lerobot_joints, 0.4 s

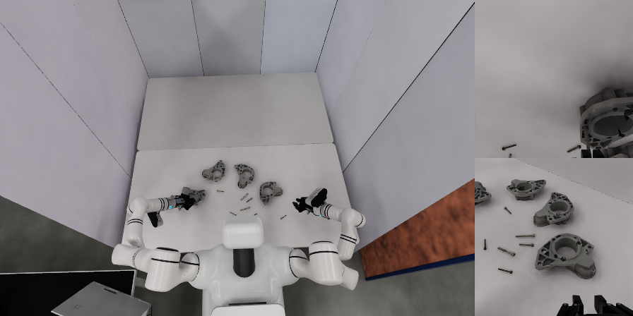R joints -4 110 -62 -98 -116 -88 119, 321 -272 144, 48 47 -74, 67 -74 -4, 20. L joints -13 -93 91 60 92 66 84, 367 241 83, 33 -59 -73, 87 50 -1, 8. Camera -110 17 1386, 48 -1 -88, -3 -100 -1
{"right_j1.pos": -3.7, "right_j2.pos": 109.6, "right_j3.pos": -62.2, "right_j4.pos": -98.1, "right_j5.pos": -116.2, "right_j6.pos": -88.1, "right_j7.pos": 119.4, "right_grip.pos": 32, "left_j1.pos": -13.5, "left_j2.pos": -93.1, "left_j3.pos": 91.1, "left_j4.pos": 60.1, "left_j5.pos": 92.5, "left_j6.pos": 66.2, "left_j7.pos": 84.0, "left_grip.pos": 13}

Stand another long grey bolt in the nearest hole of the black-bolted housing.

{"right_j1.pos": -3.7, "right_j2.pos": 109.6, "right_j3.pos": -62.2, "right_j4.pos": -98.1, "right_j5.pos": -116.2, "right_j6.pos": -88.1, "right_j7.pos": 119.4, "right_grip.pos": 31, "left_j1.pos": -13.7, "left_j2.pos": -93.5, "left_j3.pos": 91.1, "left_j4.pos": 59.0, "left_j5.pos": 92.3, "left_j6.pos": 66.0, "left_j7.pos": 84.8, "left_grip.pos": 0}
